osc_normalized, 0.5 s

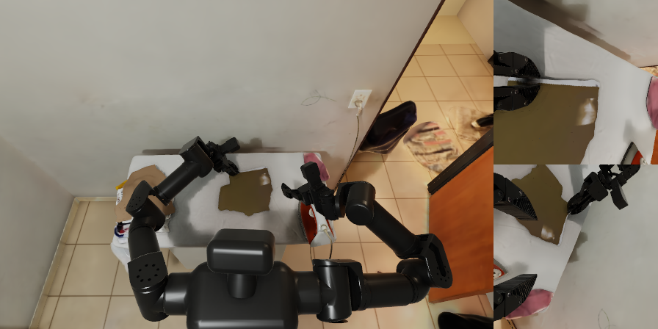R 425 -193 207, 71 31 -64, 45 -89 7, 85. L 573 45 35, 13 -48 -87, -96 -28 1, 9. Camera -107 -21 1178, 53 1 -85, 0 -100 -1

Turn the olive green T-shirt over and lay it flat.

[0.306, 0.288, -0.146, -0.157, 0.139, 0.574, -0.05, 0.025, 0.068, 0.006, -0.004, 0.000, -0.131, 1.00]
